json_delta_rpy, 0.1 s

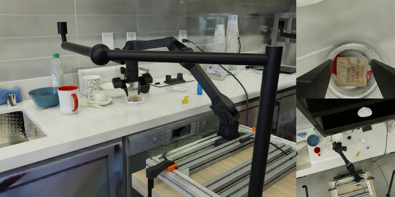R 477 122 43, 24 -18 -95, -37 -93 9, 51. Camera -594 855 397, 76 -59 -28, -61 -79 0

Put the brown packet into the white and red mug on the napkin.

{"arm": {"position": {"x": 0.3, "y": -0.1, "z": -2.1}, "grip": 0.61}}
